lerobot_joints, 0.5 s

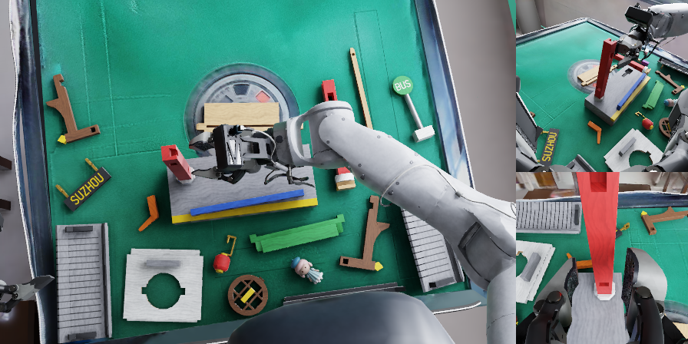R joints -34 -66 19 -73 -46 -42 2, 420 117 179, 0 97 -25, 100 0 -1, 42. L joints 158 -28 -139 -106 40 -56 34, 301 358 330, 61 -80 -3, -78 -60 16, 120. Camera 216 33 1147, 17 -2 -98, -13 -99 0
{"right_j1.pos": -33.9, "right_j2.pos": -66.4, "right_j3.pos": 19.3, "right_j4.pos": -73.0, "right_j5.pos": -46.4, "right_j6.pos": -42.1, "right_j7.pos": 2.0, "right_grip.pos": 35, "left_j1.pos": 158.0, "left_j2.pos": -28.3, "left_j3.pos": -138.7, "left_j4.pos": -106.4, "left_j5.pos": 39.9, "left_j6.pos": -56.1, "left_j7.pos": 34.1, "left_grip.pos": 99}

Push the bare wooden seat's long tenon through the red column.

{"right_j1.pos": -31.9, "right_j2.pos": -63.0, "right_j3.pos": 16.3, "right_j4.pos": -75.0, "right_j5.pos": -44.1, "right_j6.pos": -41.6, "right_j7.pos": 0.1, "right_grip.pos": 35, "left_j1.pos": 158.0, "left_j2.pos": -28.3, "left_j3.pos": -138.7, "left_j4.pos": -106.4, "left_j5.pos": 39.9, "left_j6.pos": -56.1, "left_j7.pos": 34.1, "left_grip.pos": 100}
